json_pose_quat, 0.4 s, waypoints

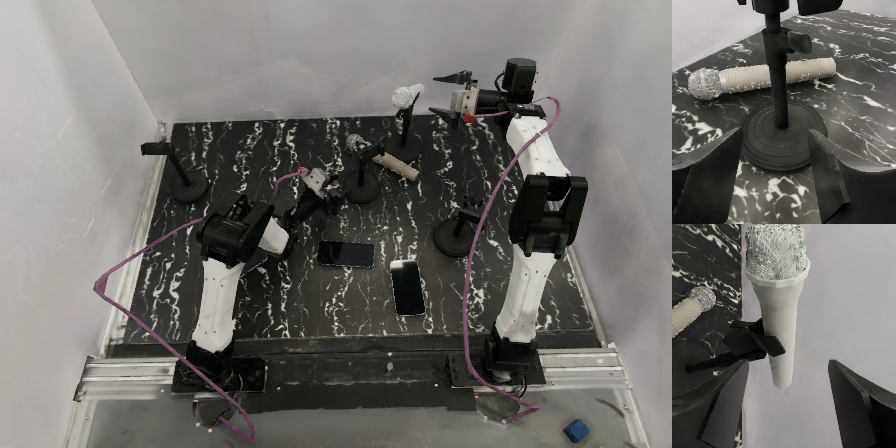R 579 -209 273, 36 92 -14, 56 -9 83, 66. L 462 23 87, 64 -76 9, -76 -65 -6, 52. Camera -176 27 962, 51 1 -86, -2 -100 -2
{"right": {"position": [0.579, -0.209, 0.273], "rotation": [0.070, -0.346, -0.672, -0.651], "gripper": 0.066}, "left": {"position": [0.462, 0.023, 0.087], "rotation": [0.291, 0.602, -0.300, 0.680], "gripper": 0.052}}

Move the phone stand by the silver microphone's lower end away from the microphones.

{"right": {"rotation": [0.071, -0.345, -0.672, -0.651]}, "left": {"position": [0.458, 0.024, 0.058], "rotation": [0.293, 0.646, -0.291, 0.642]}}
